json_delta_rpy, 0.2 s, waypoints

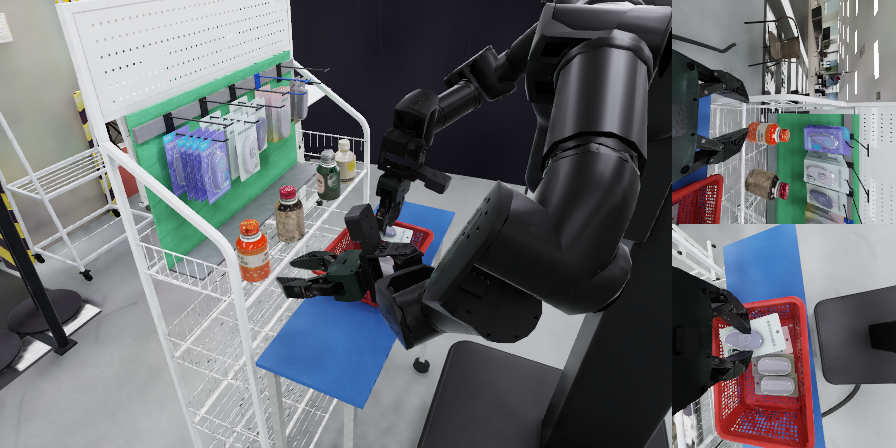R 345 -62 -18, 10 -2 -99, 13 99 0, 38. L 415 314 87, 96 0 -30, 0 -100 0, 50. Camera 50 872 618, 36 -76 -54, -91 -42 0

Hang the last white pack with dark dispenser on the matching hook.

{"right": {"position": {"x": 0.2, "y": 3.9, "z": 32.1}, "rotation": {"roll": 0.7, "pitch": -3.8, "yaw": 0.1}, "grip": 0.26}, "left": {"position": {"x": 0.2, "y": 0.2, "z": 0.0}, "rotation": {"roll": -0.2, "pitch": -0.1, "yaw": 0.0}, "grip": 0.57}}
